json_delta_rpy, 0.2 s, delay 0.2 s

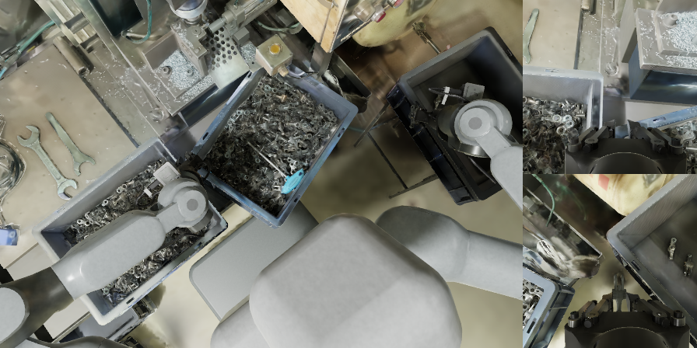R 159 -537 206, 34 -17 -92, -72 -69 -13, 21. L 449 -12 194, 54 -19 -82, -1 -98 22, 19. Camera 127 -5 1252, 15 -12 -98, -63 -78 0

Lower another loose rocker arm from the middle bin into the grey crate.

{"right": {"position": {"x": -36.9, "y": -46.0, "z": -5.2}, "rotation": {"roll": -0.5, "pitch": 0.5, "yaw": -5.5}, "grip": 0.00}, "left": {"position": {"x": -36.7, "y": -35.1, "z": -3.9}, "rotation": {"roll": -3.7, "pitch": 0.5, "yaw": 1.0}}}
